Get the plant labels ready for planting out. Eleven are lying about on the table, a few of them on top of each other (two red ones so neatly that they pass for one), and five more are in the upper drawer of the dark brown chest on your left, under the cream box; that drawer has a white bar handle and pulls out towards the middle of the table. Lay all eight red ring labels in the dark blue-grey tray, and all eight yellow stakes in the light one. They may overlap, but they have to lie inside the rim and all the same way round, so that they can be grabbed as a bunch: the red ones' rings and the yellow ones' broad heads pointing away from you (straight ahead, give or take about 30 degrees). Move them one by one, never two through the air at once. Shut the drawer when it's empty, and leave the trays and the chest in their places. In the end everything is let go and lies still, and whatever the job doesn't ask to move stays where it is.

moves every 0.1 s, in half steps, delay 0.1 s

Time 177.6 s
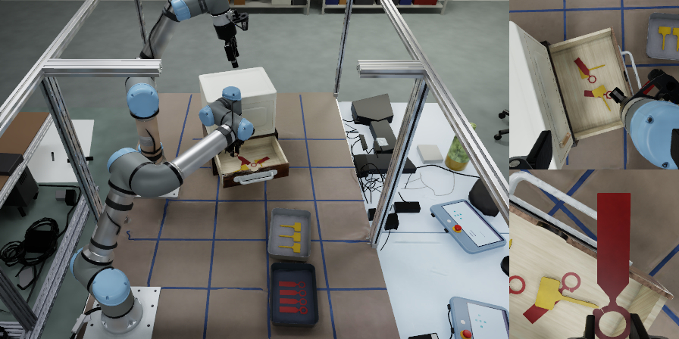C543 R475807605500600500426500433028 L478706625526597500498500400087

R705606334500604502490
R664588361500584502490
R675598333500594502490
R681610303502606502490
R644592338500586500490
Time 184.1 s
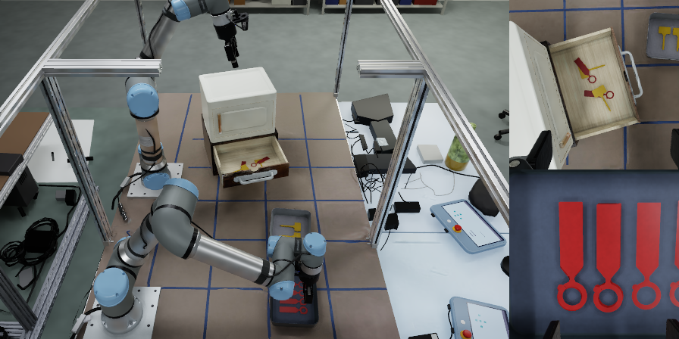C543 R543861462499600500505500600077 L478706625526597500498500400087

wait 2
R504496516500498500500
R516486558500494500500
R527466623500488500500
R538444705500482500500
R534424789500474500500
R525436747500478500500
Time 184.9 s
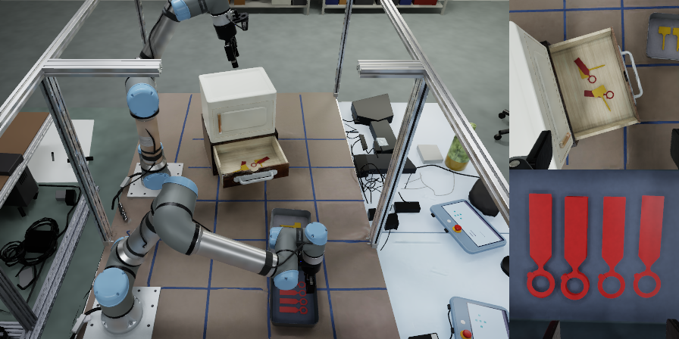C543 R546856475500600500500500600077 L478706625526597500498500400087

R505420806500474500500
R495440732500480500500
R466420799500474500500
R467440733500480502500
R429418806500474502500
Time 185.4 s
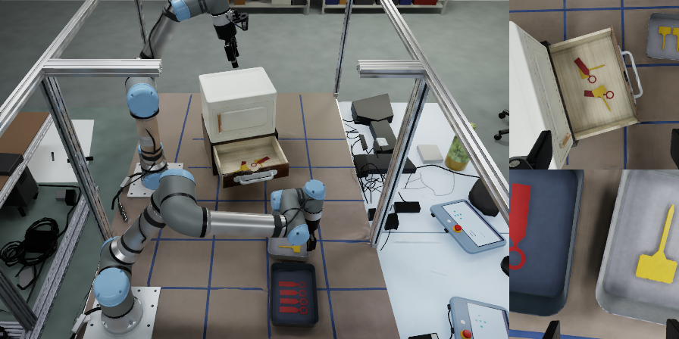C543 R548845516500600501488499599077 L478706625526597500498500400087

R437436738500480502500
R389416805500474500500
R407436737500480500500
R354416792500474500500
R380436723500480500500
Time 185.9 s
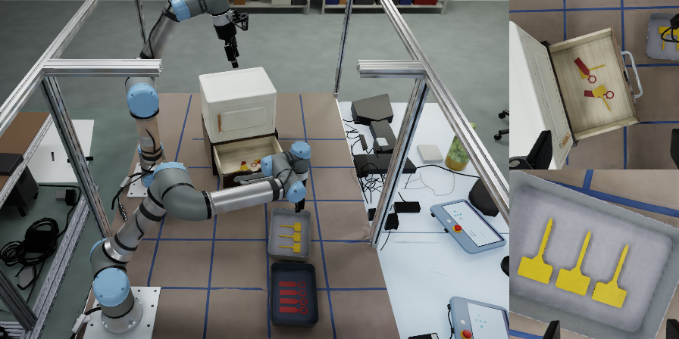C543 R536834556500600501476499597077 L478706625526597500498500400087

R325420767500474500500
R360440702500480500500
R310428731498476500500
R351448672498482500500
R313438689498478500500
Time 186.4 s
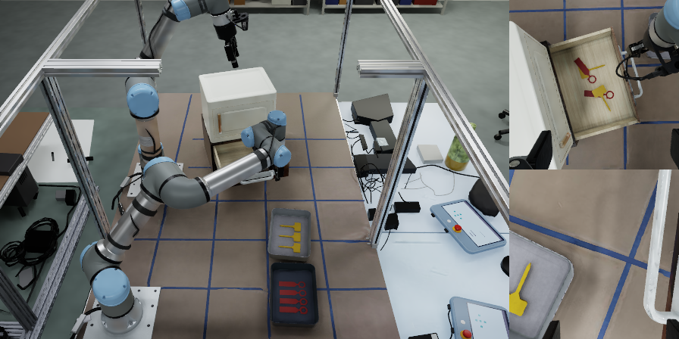C543 R514822592500600501465499594077 L478706625526597500498500400087

R356456638500484500500
R332450645500482500500
R332452631500484500500
R351460610500486500500
R390472579498490500500
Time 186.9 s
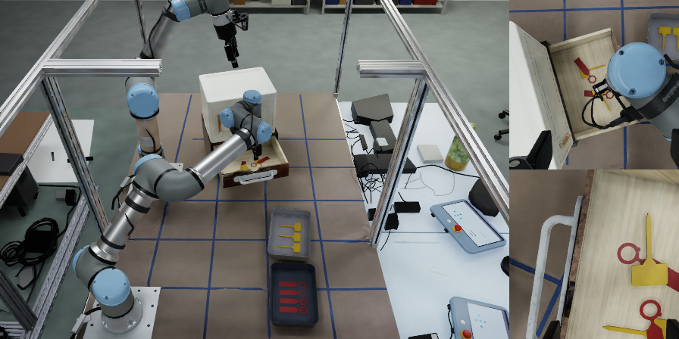C543 R490814615500600501456499590077 L478706625526597500498500400087

R431486548498494500500
R463494525
R482500513
R490502506
R494504504
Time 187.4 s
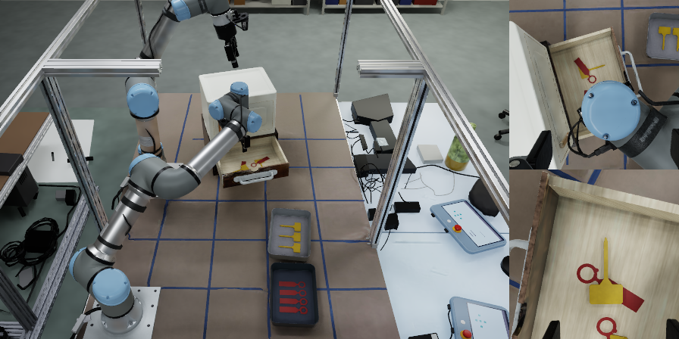C543 R479811622500600500453500589077 L478706625526597500498500400087

R496504502
R498504502
R498504502
R500504502
R500504502
R500506500
R500506500
R498506500
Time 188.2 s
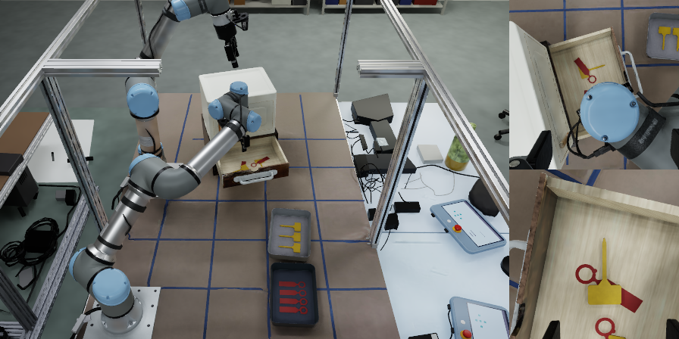C543 R479811623500600500453500588077 L478706625526597500498500400087

R498506500
hold
hold
hold
hold
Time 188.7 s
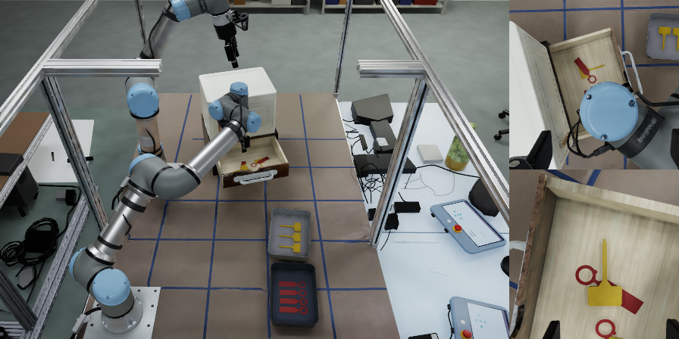C543 R479812623500600500453500588077 L478706625526597500498500400087

R492536498498498506500
R474618491491498518500
R449698477485498532500
R441716470483500534500
R451678471485500528500
R467622479489500520500
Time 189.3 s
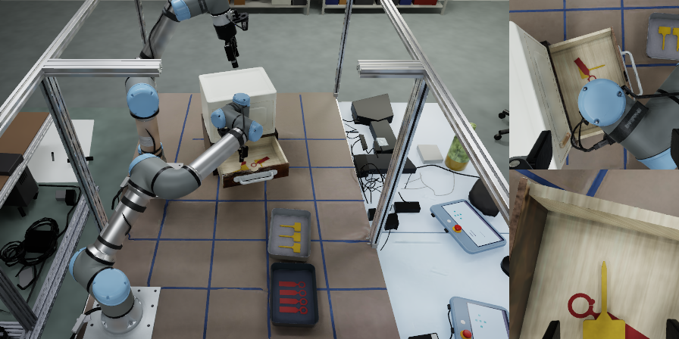C543 R474829621490599495453500588077 L478706625526597500498500400087

R482572487494500512500
R492538492496500506500
R498522496
R500512498
R502510498
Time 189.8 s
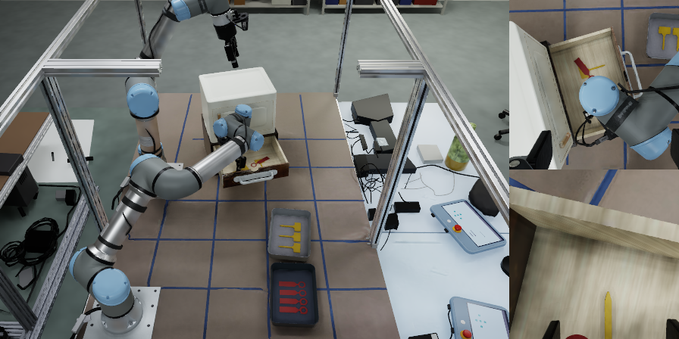C543 R471840619484598492453500588077 L478706625526597500498500400087

R502508498
R502506498
R502506498
R502506500
R502506500
R502506500
R502506500
R502506500
R502504500
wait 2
R498510496
R492524492498502504500
R490532490498502506500
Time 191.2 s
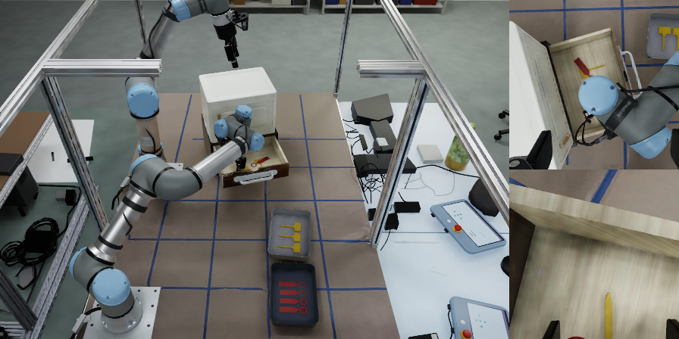C543 R471841619484598491453500588077 L478706625526597500498500400087

R490526492
R494516494
R496508496
R498504498
hold
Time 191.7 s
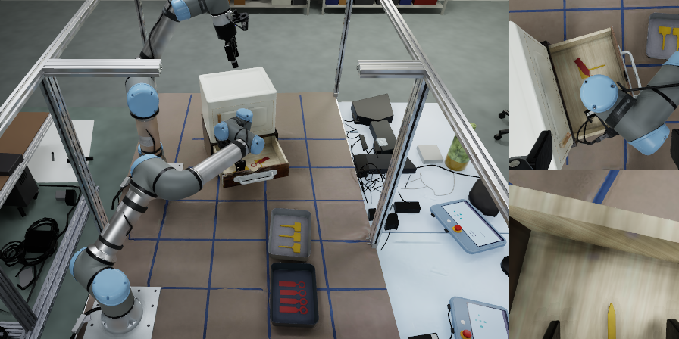C543 R469845618481598490453500588077 L478706625526597500498500400087

hold
hold
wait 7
R500500500500500500460
R500500500500500500460
R500500500500500500460
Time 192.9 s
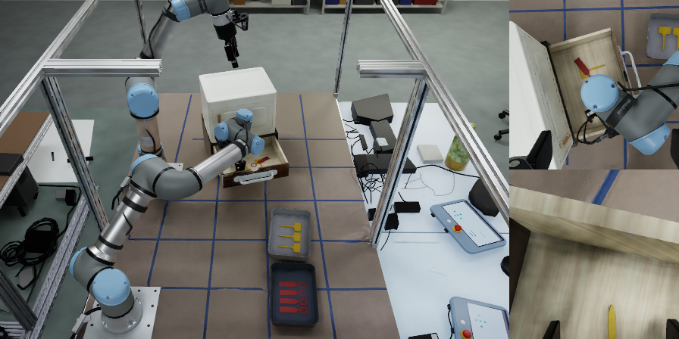C543 R469845618481598491453499588077 L478706625526597500498500400087

hold
R500500500500500500460
R500500500500500500460
R500500500500500500463
R500500500500500500464
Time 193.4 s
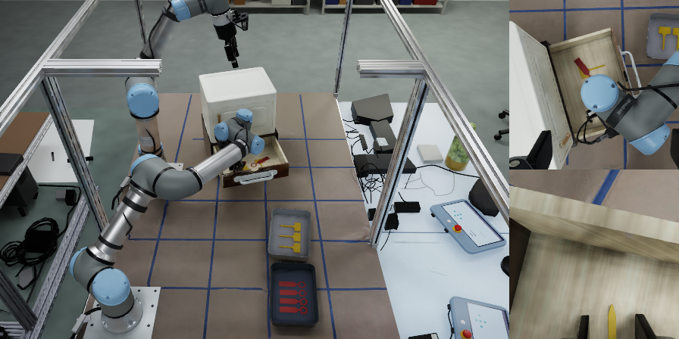C543 R469845618481598491453499588030 L478706625526597500498500400087

R500500500500500500477
R500500500500500500491
R500500500500500500495
R500500500500500500495
R509456472500502500495
R521362407500512500495
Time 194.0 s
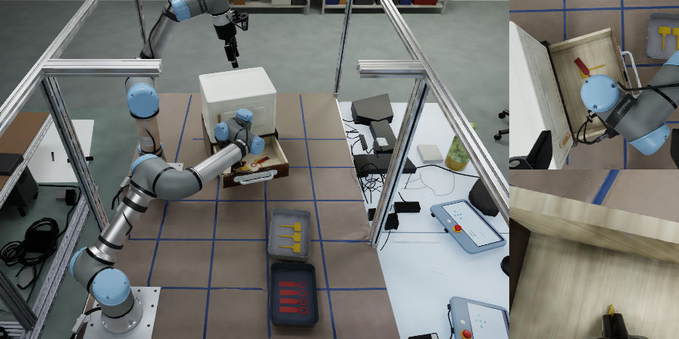C543 R469845618481598491453499588005 L478706625526597500498500400087

R526276341500520500495
R522296353500518500495
R512306354500518500495
R503370398500512500495
R500420434500508500495
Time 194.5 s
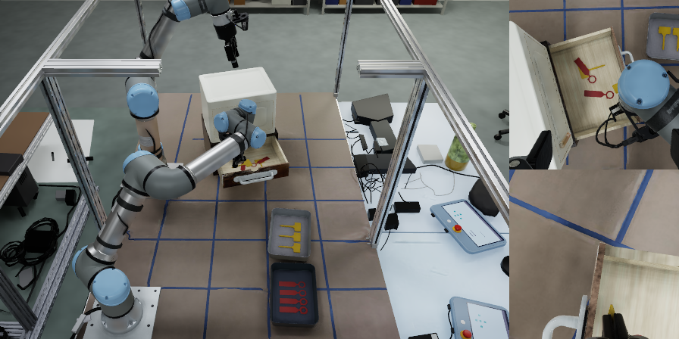C543 R473819600481598492460499592005 L478706625526597500498500400087

R499456462
R499480482
R500492492
R500496496
hold
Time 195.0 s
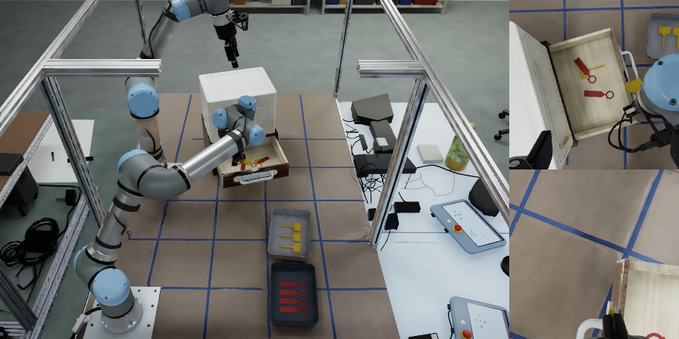C543 R473812594481598493463499593005 L478706625526597500498500400087

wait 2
R520518487500504500495
R577562454500514500495
R651626400500528500495
R641618406500526500495
R692674347498538502495
R647640376498530502495
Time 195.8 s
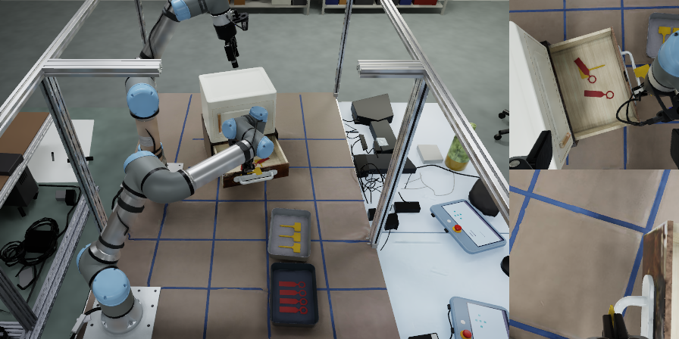C543 R486821585480598495471499596005 L478706625526597500498500400087

R679686315498542502495
R634648350500534500495
R652686292500542500495
R611644335500534500495
R614670295500540500495
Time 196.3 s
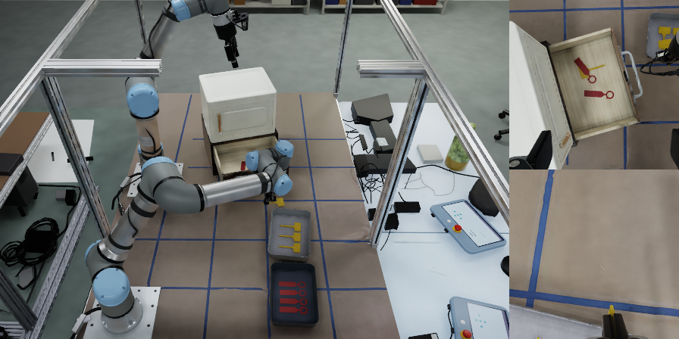C543 R510845561479598498490500599005 L478706625526597500498500400087

R580628342500530500495
R573636326500532500495
R554614350500526502495
R537586389500520502495
R522558427500512502495
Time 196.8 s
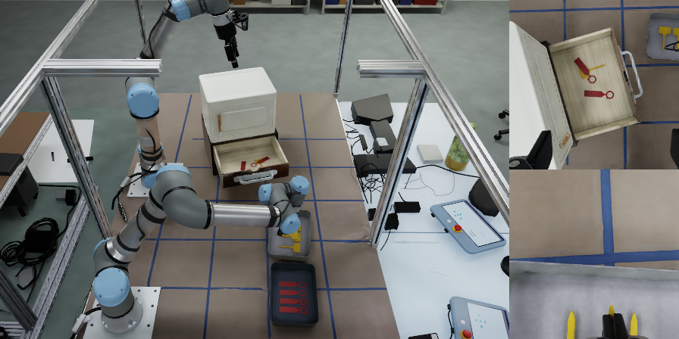C543 R523865536480598502507499600005 L478706625526597500498500400087

R511534460500506500495
R505520480
R502512492
R500508496
R500506498
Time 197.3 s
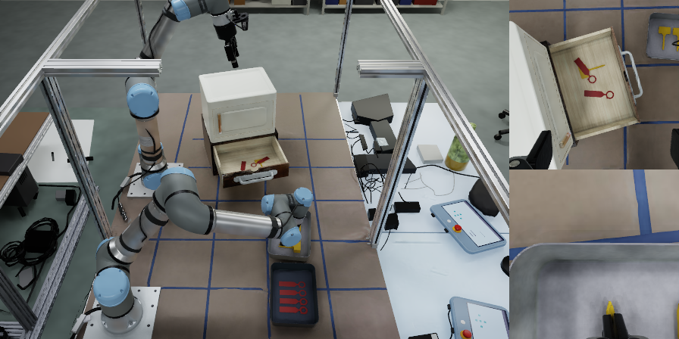C543 R525870529480598503511499599005 L478706625526597500498500400087

R500504498
R500504500
R500504500
hold
hold
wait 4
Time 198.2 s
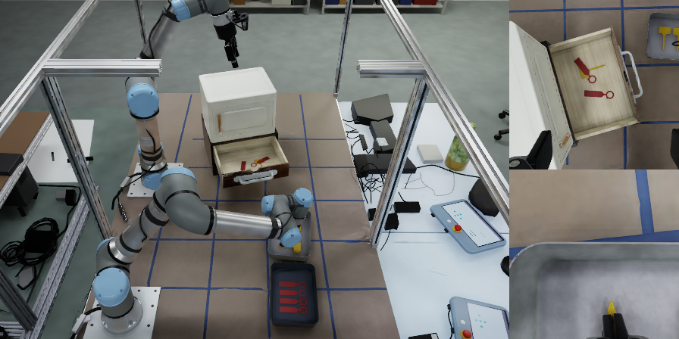C543 R525871529480598503511499599005 L478706625526597500498500400087

R500500500
R500504500
R500506500
R500506500
R498506500
R498504500
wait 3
R498502500500500502540
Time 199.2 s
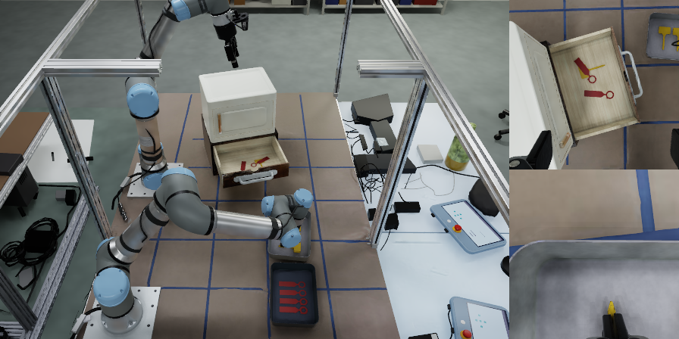C543 R525872529480598503511499599005 L478706625526597500498500400087

R498502500500502502540
R500490500500502502540
R502476500500502500540
R504462500500500500540
R506454500500500500540
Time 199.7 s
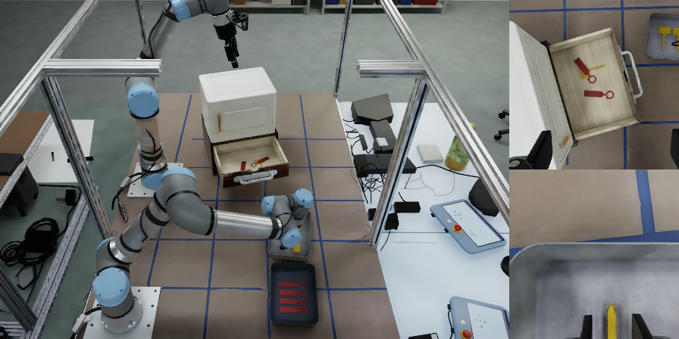C543 R525871529479598503511500599038 L478706625526597500498500400087

R508446500500500498540
R508444500500500498540
R508444498500500498530
R508446498500500500516
R506458500
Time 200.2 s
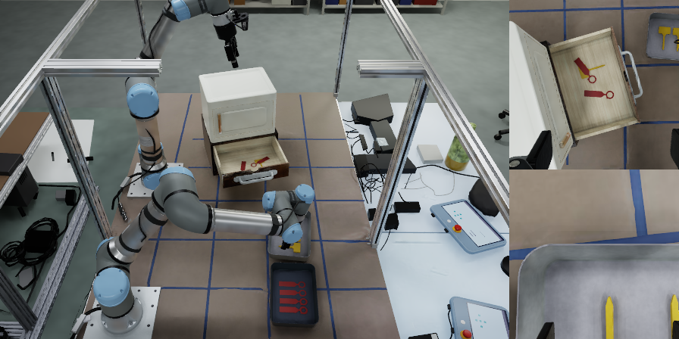C543 R525865529479598502511500599085 L478706625526597500498500400087

R504470500
R504480500
R504486500
R504490500
R502492500
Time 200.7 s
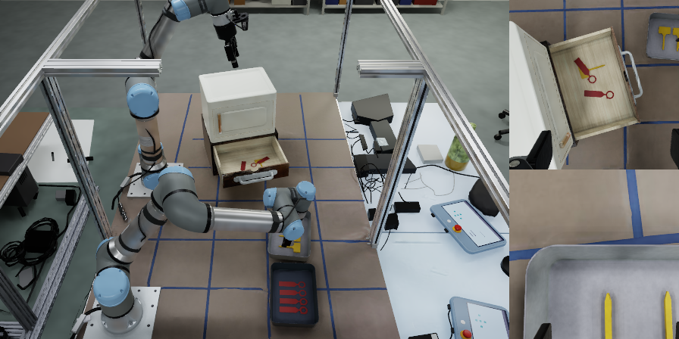C543 R526861529478598502511500599088 L478706625526597500498500400087

R502492498
R502494498
R502494498
R502494498
R502494498
R502494500
R502496500
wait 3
R500494510502496498500
R501478540502482496500
R500456584506462494500
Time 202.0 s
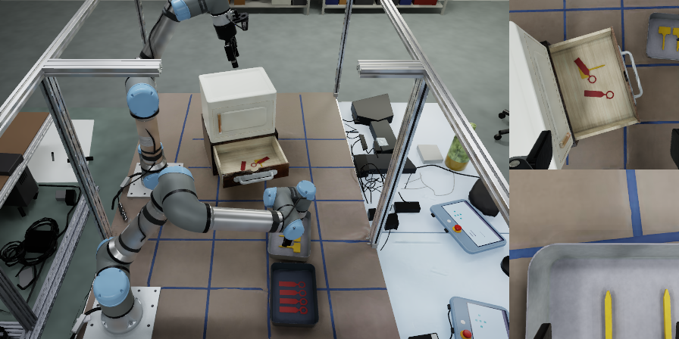C543 R526860529479598502510500599088 L478706625526597500498500400087

R496428640508438490500
R483402693510416488500
R463380739512394486500
R464402699508412490500
R440386722510402488500
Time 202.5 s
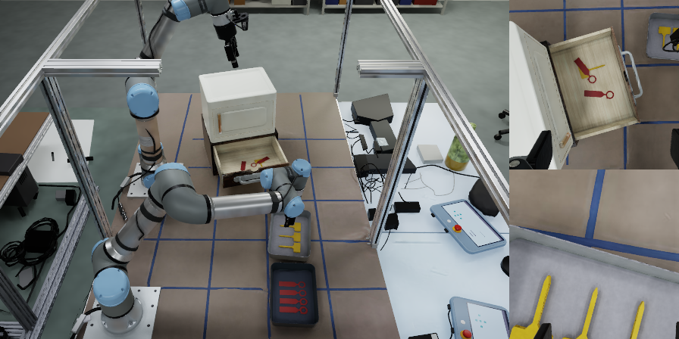C543 R525848550484599501478496597088 L478706625526597500498500400087

R411372739510392488500
R421398692508412490500
R392382713508400488500
R364374718508392488500
R385400673506412490500
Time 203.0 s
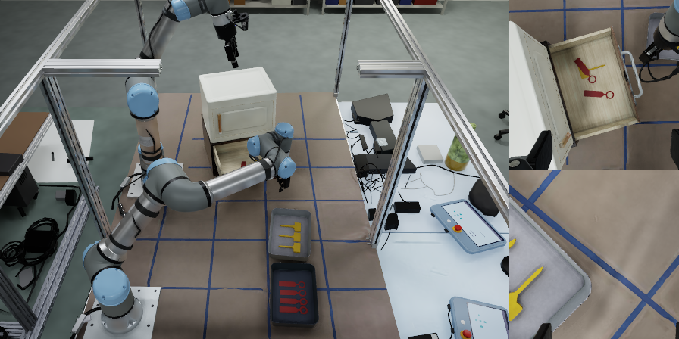C543 R515830582490600499433494574088 L478706625526597500498500400087

R361392678506406490500
R349392668506406490500
R338394663506406488500
R346404642504416490500
R375428608504434492500
